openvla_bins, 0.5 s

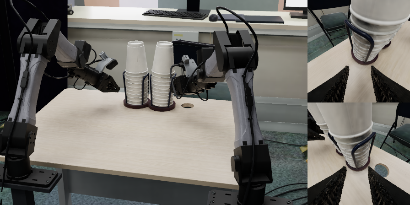R 88 -49 1522, -54 18 82, 83 -7 56, 47. L -153 -57 1585, 71 37 60, 53 28 -80, 47. Camera 641, 0 -92 -39

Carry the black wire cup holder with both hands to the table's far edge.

140 123 109 127 128 129 127 111 120 114 128 129 128 128
